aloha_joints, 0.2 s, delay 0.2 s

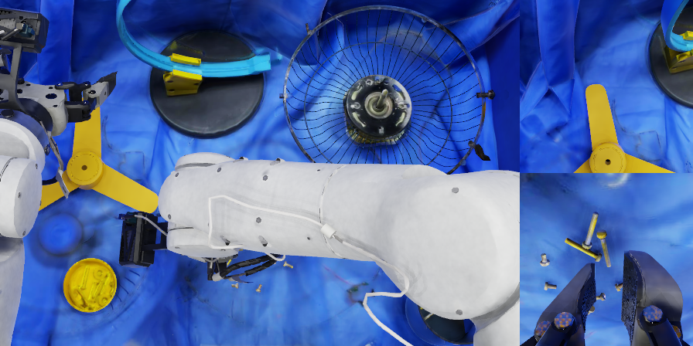R joints -169 104 130 -70 16 -8 47, 362 49 41, 1 -1 -100, 100 -6 1, 16. L joints 69 -77 -84 -105 74 1 -62, 553 237 207, 79 -12 -61, -16 -99 -1, 120. Camera 186 4 1022, 27 -1 -96, -3 -100 0
[1.212, -1.338, -1.462, -1.831, 1.283, 0.014, -1.078, 1.00, -2.942, 1.814, 2.263, -1.226, 0.276, -0.146, 0.814, 0.14]

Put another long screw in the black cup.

[1.212, -1.338, -1.462, -1.831, 1.283, 0.014, -1.078, 1.00, -2.962, 1.817, 2.267, -1.204, 0.286, -0.141, 0.822, 0.14]
